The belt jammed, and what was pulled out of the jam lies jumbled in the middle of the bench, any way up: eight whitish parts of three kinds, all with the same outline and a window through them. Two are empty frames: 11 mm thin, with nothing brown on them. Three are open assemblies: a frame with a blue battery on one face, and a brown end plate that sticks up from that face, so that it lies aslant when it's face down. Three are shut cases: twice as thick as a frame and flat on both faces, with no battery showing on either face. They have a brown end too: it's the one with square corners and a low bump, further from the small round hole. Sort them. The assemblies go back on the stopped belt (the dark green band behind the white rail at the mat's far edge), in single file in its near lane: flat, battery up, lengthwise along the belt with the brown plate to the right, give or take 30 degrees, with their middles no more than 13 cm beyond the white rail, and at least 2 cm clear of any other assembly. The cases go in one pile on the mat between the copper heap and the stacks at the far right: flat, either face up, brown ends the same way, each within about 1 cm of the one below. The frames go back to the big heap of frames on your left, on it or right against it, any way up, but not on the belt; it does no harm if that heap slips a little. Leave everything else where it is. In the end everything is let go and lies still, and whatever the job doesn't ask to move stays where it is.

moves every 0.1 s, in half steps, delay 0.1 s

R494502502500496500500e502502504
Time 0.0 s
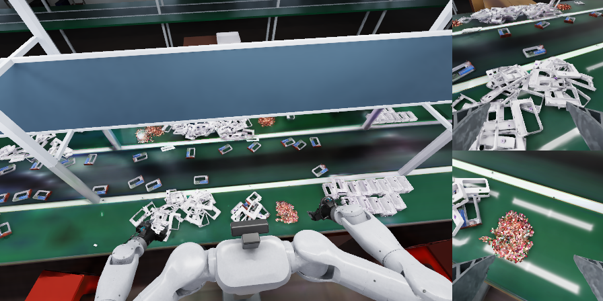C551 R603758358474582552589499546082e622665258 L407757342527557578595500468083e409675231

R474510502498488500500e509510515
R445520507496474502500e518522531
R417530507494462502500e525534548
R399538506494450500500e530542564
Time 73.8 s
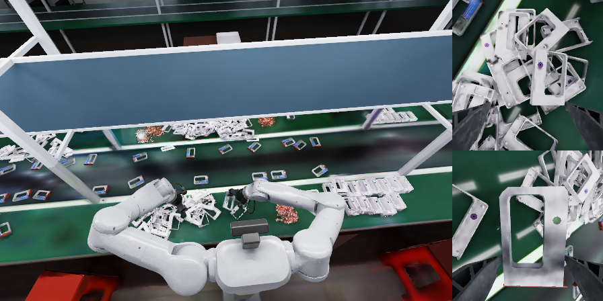C551 R493776383436574522426433512063e602710337 L428774371522596515557500418082e397662303

R494470532506502540490e522510473
R504468528506502538490e520510473
R512464527506502538490e522508473
R519460521506502538490e520506473
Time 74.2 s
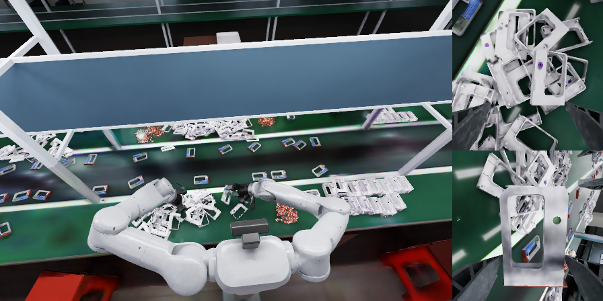C551 R490768389417550525450414508063e606712332 L428774371522596515557500418082e397662303

R527462520506502534490e520504475
R531462516506502532490e518504475
R535462514506502530490e517504477
R537464510504502528490e515502479
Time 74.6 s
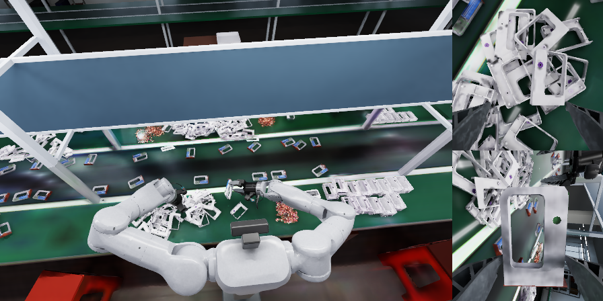C551 R495758392407525527475403504063e609713327 L428774371522596515557500418082e397662303

R538466508504502526490e513502481
R536470506505502522490e511500483
R534476504503502518490e511500485
R530480504501502516490e509500489
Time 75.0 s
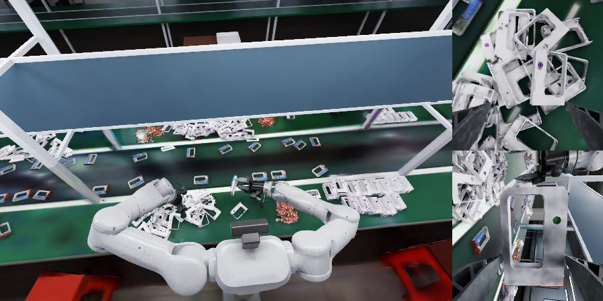C551 R501750394404507529493400501063e612713324 L428774371522596515557500418082e397662303

R522488503501502512490e507500490
R514494501e504500494
R506498500e502500496
hold
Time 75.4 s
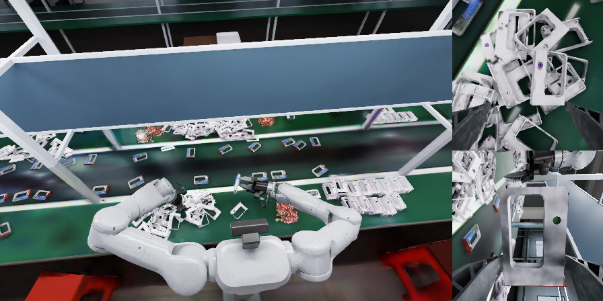C551 R505748394405500530500400500063e613713322 L428774371522596515557500418082e397662304

hold
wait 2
L502500500498498500500e502500504
L510504497490494495500e505504514
L524508493481488489500e510510529
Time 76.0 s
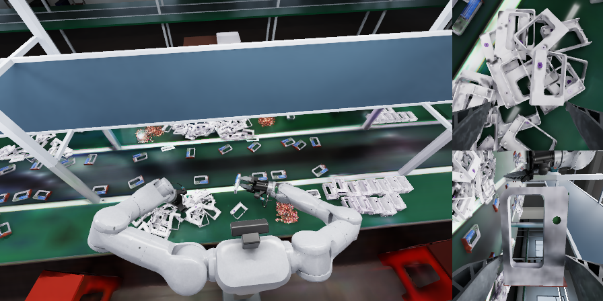C551 R505748394405500530500400500063e613713322 L428774371522596514558498418082e398663305

L543510493471482480500e513518543
L566510494464478472500e519528555
L594504500458476463500e524540564
L620494503457476455500e528552566
